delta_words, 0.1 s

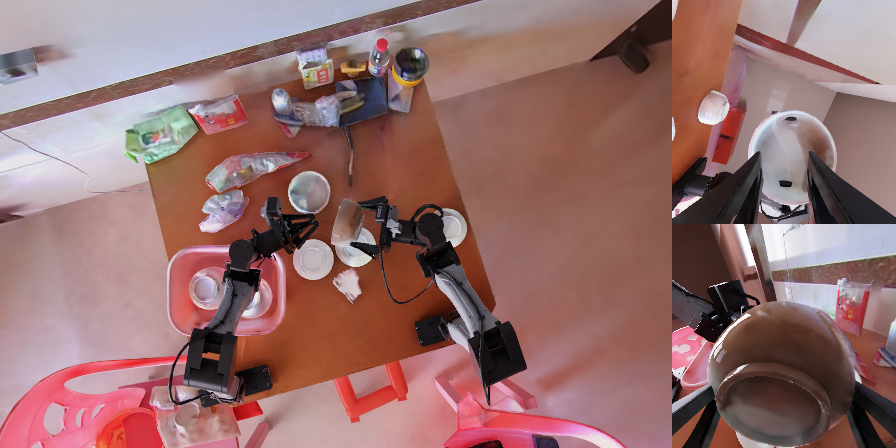R 39 1223 84, -98 11 16, 18 19 97, 94. L -67 1253 93, 90 -1 44, -16 -93 32, 38. Camera 1461, -1 100 7, 100 1 0

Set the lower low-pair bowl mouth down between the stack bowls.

R right 19 up 15 near 9 tipaway 6 ccw 3 tipright 5 close 39 L left 25 up 12 away 7 tipaway 1 cw 1 open 1
